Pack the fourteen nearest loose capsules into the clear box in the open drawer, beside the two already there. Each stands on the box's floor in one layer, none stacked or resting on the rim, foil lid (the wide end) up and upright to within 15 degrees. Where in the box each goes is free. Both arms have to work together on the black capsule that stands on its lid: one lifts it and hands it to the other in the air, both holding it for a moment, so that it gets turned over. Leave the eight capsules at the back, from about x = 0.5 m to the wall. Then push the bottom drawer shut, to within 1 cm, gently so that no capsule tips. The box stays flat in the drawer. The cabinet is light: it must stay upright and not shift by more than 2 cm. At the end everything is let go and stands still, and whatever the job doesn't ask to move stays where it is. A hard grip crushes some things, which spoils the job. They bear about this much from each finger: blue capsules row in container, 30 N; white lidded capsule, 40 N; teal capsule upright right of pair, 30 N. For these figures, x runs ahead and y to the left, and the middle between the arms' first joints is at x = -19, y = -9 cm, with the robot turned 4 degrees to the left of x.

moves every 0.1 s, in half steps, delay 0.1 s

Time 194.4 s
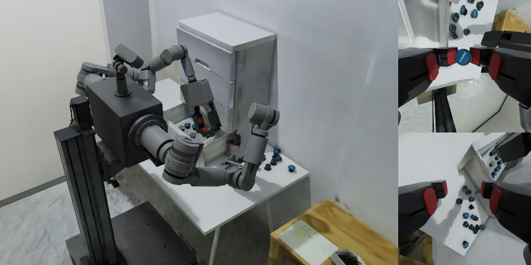C534 R540784626471579554493442582106e543746532 L514771656529591469558458430005e434712717

R523536516534430431500 L438528611524506515500e494494508
R524538515531430432500 L436544607526506516500
R524538515527430428500 L437560600529504518500
R524536515526432425500 L437570595529504518500
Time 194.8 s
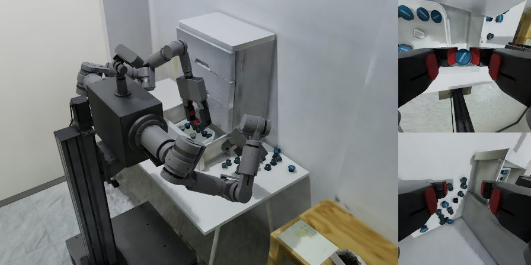C534 R546792629483578560427449546106e539754522 L501779679518597486559478422005e432711720

R524538515522434427500 L440576588527506517500e499544492
R524540515518436430500 L443580580524504517500e499558484
R517542517513452443500 L461578555516502512500
R512546518509466460500 L477576535510502507500
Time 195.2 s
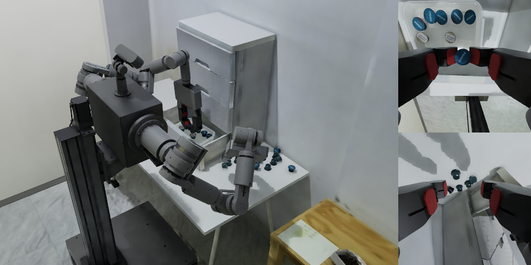C534 R551800632493575565400490501106e535759513 L490795695506600503558499419004e431719719

R504536515504482481500 L492556514e495548487
R499524512502494494500 L498536506e498542482
R498512506 L502516501
R498504503 L500504497
